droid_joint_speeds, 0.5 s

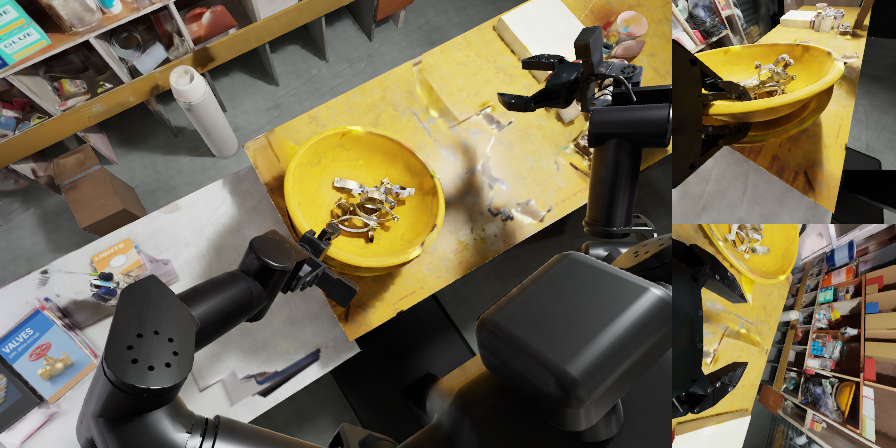R joints -5 -21 -33 -116 20 53 75, 481 -452 363, 76 30 -58, 37 -93 2, 103. L joints 58 146 23 -121 2 4 -5, 382 80 254, 20 -49 -85, -33 79 -52, 34. Camera 199 179 1153, 22 -14 -97, -51 -86 0

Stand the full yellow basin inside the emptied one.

[0.00, 0.00, 0.00, 0.00, 0.00, 0.00, 0.00, 0.00, -0.24, -0.15, -0.15, -0.13, -0.07, -0.09, -0.02, 0.56]
